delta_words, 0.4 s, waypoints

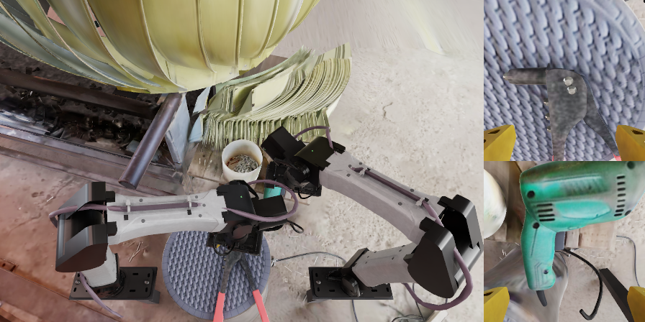R 147 700 335, 6 95 30, 99 -1 -16, 85. L -3 733 181, -2 100 -1, 99 2 -16, 71. Camera 835, 2 87 50, 100 -2 0

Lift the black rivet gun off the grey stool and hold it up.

R right 0 tipaway 0 close 1 L left 3 down 42 near 1 cw 1 close 1
